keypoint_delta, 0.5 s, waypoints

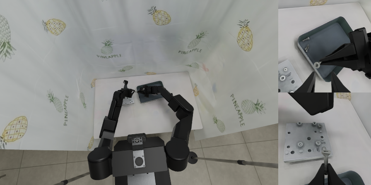R -24 1170 508, -86 50 14, 5 -19 98, 4. L -72 1104 490, 59 65 49, 81 -45 -38, 21. Camera 1292, -1 92 40, 100 2 0

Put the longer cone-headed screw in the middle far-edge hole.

R509521482479452508482459499 L514523511509498489503505491
